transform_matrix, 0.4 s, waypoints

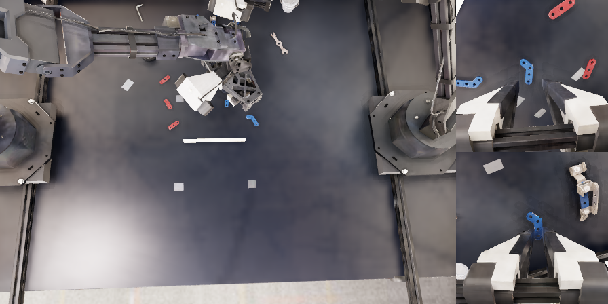R 326 -63 37, 0 4 -100, 32 95 4, 8. L 108 -39 32, 0 1 -100, 77 63 1, 26. Camera -232 -22 785, 25 -1 -97, -3 -100 0
right matrix: -0.947 0.320 0.005 0.326 0.320 0.947 0.041 -0.063 0.009 0.041 -0.999 0.037; gripper: 0.008
left matrix: -0.633 0.774 0.002 0.108 0.774 0.633 0.011 -0.039 0.008 0.009 -1.000 0.032; gripper: 0.026

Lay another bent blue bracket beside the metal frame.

right matrix: -0.963 0.269 0.014 0.334 0.270 0.962 0.053 -0.044 0.001 0.054 -0.999 0.034; gripper: 0.002
left matrix: -0.574 0.819 0.009 0.104 0.819 0.574 0.005 -0.043 -0.001 0.010 -1.000 0.019; gripper: 0.027
